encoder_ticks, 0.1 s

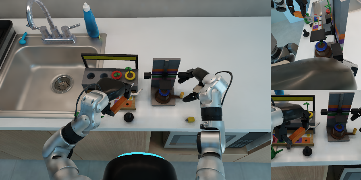R joints -54 -27 3 35 -36 38 56, 390 -143 90, -18 86 -48, 96 5 -26, 92, tips -44 27 119, -49 131 116, -61 44 48. L joints -41 42 -30 -27 37 38 -58, 297 76 122, -26 -36 -90, 81 -59 0, 67, tips 43 46 124, 46 122 118, 60 45 47. Camera 2 -2 722, 51 4 -86, 5 -100 -2
1430,1743,2084,2451,1634,2477,2689,92,-44,27,119,-49,131,116,-61,44,48,1577,2530,1710,1739,2466,2480,1385,67,43,46,124,46,122,118,60,45,47

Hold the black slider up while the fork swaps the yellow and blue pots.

1442,1748,2079,2457,1639,2466,2679,96,-44,27,119,-49,131,116,-61,44,48,1600,2551,1721,1713,2489,2519,1378,54,43,47,124,46,122,118,60,45,47
